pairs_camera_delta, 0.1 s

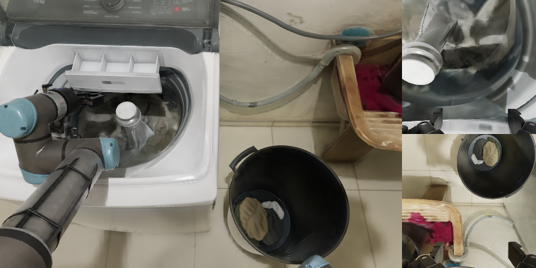R 444 16 536, 2 -7 100, -100 0 2, 88. L -349 -126 870, 11 -32 94, -99 -15 6, 88. Camera 1575, 0 -41 -91

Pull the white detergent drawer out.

L: position x=-3 y=+0 z=+1 rotation rx=+0.0 ry=-0.4 rz=-0.8
